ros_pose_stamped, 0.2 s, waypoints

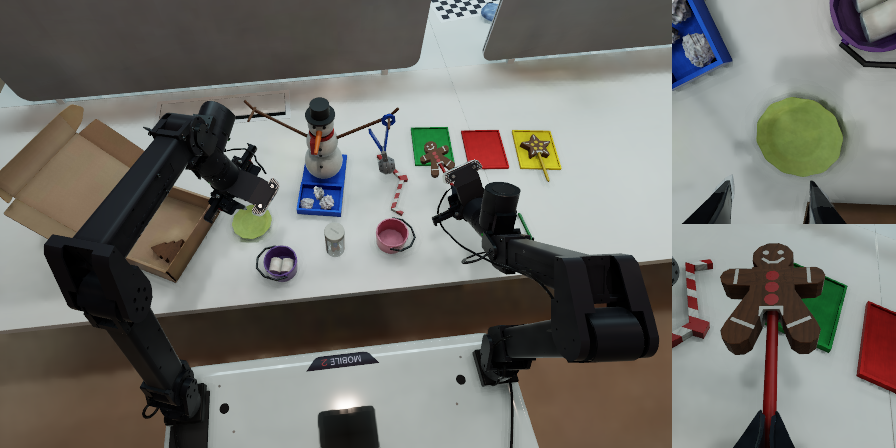R 376 -305 87, 88 9 -46, 22 -94 24, 6. L 364 156 151, 12 -22 -97, -79 57 -22, 39. Camera -101 5 824, 49 -3 -87, -11 -99 -2
right_pose: {position: {x: 0.3757, y: -0.3052, z: 0.0868}, orientation: {x: 0.838, y: 0.161, z: 0.519, w: 0.044}}
right_gripper: {position: 0.0062}
left_pose: {position: {x: 0.3644, y: 0.1559, z: 0.1514}, orientation: {x: -0.449, y: 0.885, z: -0.126, w: 0.002}}
left_gripper: {position: 0.0386}

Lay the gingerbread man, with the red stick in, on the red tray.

right_pose: {position: {x: 0.3920, y: -0.3361, z: 0.0770}, orientation: {x: 0.851, y: 0.120, z: 0.510, w: 0.037}}
right_gripper: {position: 0.0000}
left_pose: {position: {x: 0.3621, y: 0.2038, z: 0.1356}, orientation: {x: -0.481, y: 0.870, z: -0.105, w: -0.003}}
left_gripper: {position: 0.0299}
